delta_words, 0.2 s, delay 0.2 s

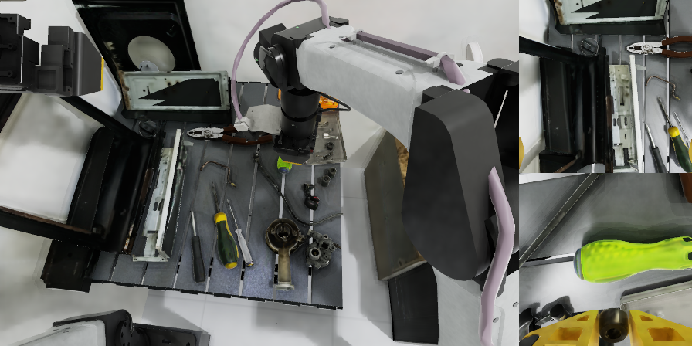R 40 495 305, -1 100 2, 22 -2 98, 15. L -253 236 254, 3 88 48, 100 1 -8, 94. Camera 558, -5 88 46, 100 6 0

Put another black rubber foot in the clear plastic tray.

R right 19 away 43 tipaway 2 ccw 10 close 5 L right 0 tipaway 0
